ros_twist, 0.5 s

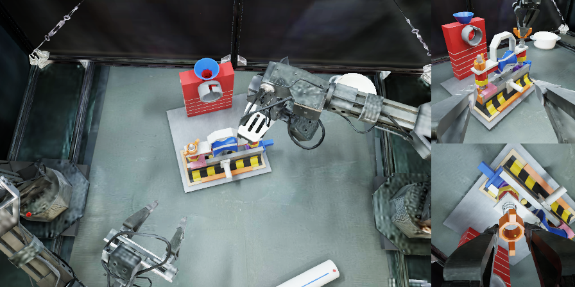R 153 -54 182, -1 0 -100, -87 49 1, 24. L -57 126 210, 89 -46 -7, -46 -89 4, 59. Camera -180 24 943, 36 2 -93, 5 -100 0

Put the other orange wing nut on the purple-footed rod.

right_twist: {linear: {x: -0.001, y: -0.002, z: -0.018}, angular: {x: 0.00, y: 0.00, z: 0.00}}
right_gripper: {position: 0.000}
left_twist: {linear: {x: 0.000, y: 0.000, z: 0.000}, angular: {x: 0.00, y: 0.00, z: 0.00}}
left_gripper: {position: 0.060}
